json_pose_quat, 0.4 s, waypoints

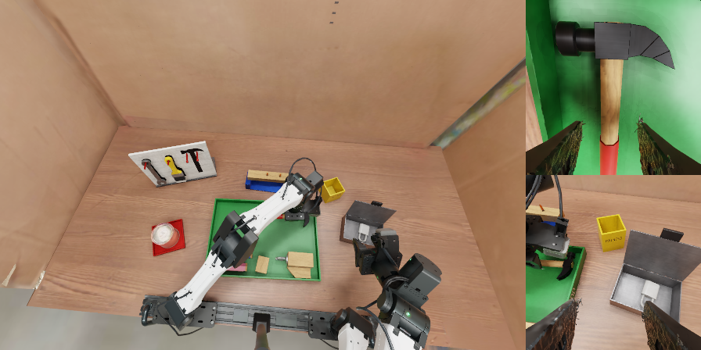R 235 -291 203, 80 11 -59, 15 -99 2, 52. L 359 -82 45, 1 -1 -100, -100 -9 -1, 48. Camera 62 10 881, 48 3 -87, 8 -100 1
{"right": {"position": [0.235, -0.291, 0.203], "rotation": [0.024, -0.888, -0.072, -0.454], "gripper": 0.052}, "left": {"position": [0.359, -0.082, 0.045], "rotation": [0.001, -0.738, 0.675, -0.008], "gripper": 0.048}}

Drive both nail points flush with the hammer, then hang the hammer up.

{"right": {"position": [0.234, -0.287, 0.206], "rotation": [0.035, -0.884, -0.071, -0.460], "gripper": 0.053}, "left": {"position": [0.359, -0.077, 0.018], "rotation": [-0.001, -0.738, 0.674, 0.010], "gripper": 0.049}}
